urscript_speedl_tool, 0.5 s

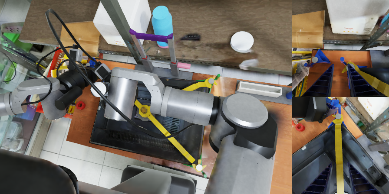R -226 688 221, -34 87 36, 73 0 69, 37. L -362 724 340, 15 70 70, 98 -1 -20, 34. Camera 854, -19 95 25, 98 20 0

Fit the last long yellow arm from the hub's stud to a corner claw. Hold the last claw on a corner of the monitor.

speedl(in_tool([-0.086, 0.073, -0.081, -0.01, -0.23, 0.27]), a=5) # right
rq_move(162) # right
speedl(in_tool([-0.038, -0.112, 0.000, -0.05, -0.02, 0.06]), a=5) # left
rq_move(170) # left
